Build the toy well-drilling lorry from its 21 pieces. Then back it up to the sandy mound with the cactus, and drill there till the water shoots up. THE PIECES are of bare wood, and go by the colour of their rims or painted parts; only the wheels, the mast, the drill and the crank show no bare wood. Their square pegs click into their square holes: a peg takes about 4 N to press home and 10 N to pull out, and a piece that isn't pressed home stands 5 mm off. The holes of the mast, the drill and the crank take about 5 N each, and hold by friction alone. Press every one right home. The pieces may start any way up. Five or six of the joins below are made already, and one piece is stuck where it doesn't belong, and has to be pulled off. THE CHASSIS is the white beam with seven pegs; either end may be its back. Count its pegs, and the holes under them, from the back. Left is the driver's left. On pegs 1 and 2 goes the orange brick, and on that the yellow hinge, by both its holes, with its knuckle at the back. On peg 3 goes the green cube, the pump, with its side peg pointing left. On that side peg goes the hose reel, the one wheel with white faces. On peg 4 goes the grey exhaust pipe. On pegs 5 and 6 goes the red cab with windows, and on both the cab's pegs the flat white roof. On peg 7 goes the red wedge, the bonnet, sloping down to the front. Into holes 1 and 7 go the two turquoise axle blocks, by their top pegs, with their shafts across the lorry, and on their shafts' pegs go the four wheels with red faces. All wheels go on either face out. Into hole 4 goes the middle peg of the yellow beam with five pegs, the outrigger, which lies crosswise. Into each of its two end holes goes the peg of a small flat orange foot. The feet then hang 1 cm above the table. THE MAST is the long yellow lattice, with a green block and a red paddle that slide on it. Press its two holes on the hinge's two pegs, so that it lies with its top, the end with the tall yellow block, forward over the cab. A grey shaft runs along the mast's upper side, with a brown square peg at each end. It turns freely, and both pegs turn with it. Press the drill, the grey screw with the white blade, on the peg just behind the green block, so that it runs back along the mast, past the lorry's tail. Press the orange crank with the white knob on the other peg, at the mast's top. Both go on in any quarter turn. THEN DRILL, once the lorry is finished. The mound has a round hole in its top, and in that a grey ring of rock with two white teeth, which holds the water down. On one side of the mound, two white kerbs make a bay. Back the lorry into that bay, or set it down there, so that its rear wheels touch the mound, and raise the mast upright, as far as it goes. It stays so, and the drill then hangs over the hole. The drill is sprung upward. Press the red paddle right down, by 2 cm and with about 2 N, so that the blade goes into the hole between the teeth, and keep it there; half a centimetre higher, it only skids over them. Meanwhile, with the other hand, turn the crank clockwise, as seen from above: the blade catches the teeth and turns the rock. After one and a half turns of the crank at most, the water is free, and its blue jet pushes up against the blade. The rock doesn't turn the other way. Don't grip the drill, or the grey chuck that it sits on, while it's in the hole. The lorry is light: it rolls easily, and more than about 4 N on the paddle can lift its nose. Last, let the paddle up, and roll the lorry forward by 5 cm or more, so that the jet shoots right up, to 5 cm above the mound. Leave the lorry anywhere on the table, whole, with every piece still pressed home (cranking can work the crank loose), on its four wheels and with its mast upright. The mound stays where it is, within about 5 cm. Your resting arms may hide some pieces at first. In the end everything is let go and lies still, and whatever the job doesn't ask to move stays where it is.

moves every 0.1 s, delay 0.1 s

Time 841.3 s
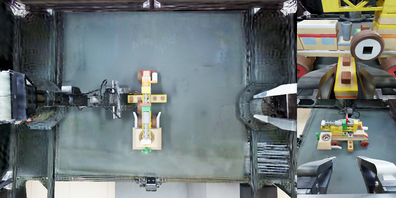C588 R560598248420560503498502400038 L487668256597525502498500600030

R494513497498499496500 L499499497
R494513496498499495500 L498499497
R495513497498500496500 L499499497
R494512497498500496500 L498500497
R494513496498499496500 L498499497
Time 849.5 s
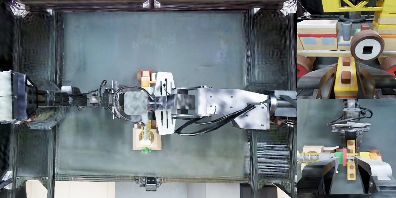C588 R493623251449586501500501400028 L486668256597525502498500600030

R494523497497501498500
R497519496497501498500
R499514497497501498500
R501511498497501498486
R502509498498501498486
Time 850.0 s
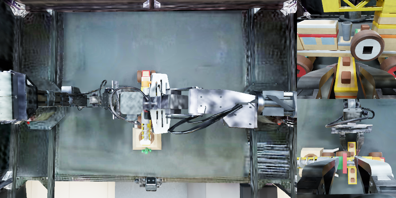C588 R491626251448586501499501400025 L486668256597525502498500600030

R502508498498501498478
R502508498498501498485
R502509499498501498495
R502508500498501498495
R502508499498501498495
R502508500
R501508500498501499495
R502509500498501498495
R502508500498501498495
R502509500498502498495
R502508500498502498495
R501507500
R502509500498501498495
R502509501
R501508500
R502509499
R502509500
R501508501498502499495
R502508500498501498495
R502509500
R502509499498501498495
R501508500
R502509500498501498495
R501508500
R501508500
R502508499
R502509500498501498495
R502509501498502498495
R502509500498501498495
R501508500
R502509500
R501508500
R501508500
R501507500
R502509500
R500502497503501499495
R499493494509500500495
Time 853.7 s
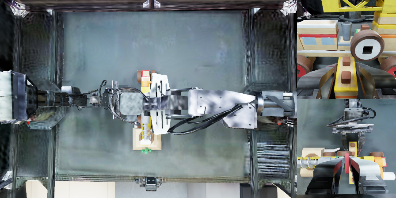C588 R491626250449586501499500400006 L486668256597525502498500600030

R499490491514499500495
R499490488516499500495
R499489486517500501495
R499491484519500501495
R499490482520499500495
